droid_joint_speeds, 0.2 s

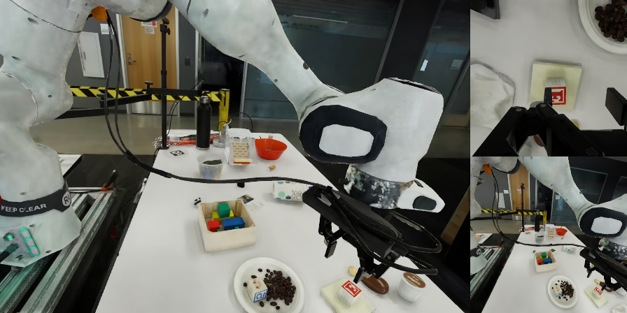R joints -13 33 -7 -97 7 131 -47, 644 -222 105, 1 2 -100, -41 91 1, 61. Camera 351 -505 463, 18 90 -40, 98 -16 9

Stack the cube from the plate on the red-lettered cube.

[0.02, -0.38, -0.03, -0.63, -0.04, 0.27, 0.11, 0.31]
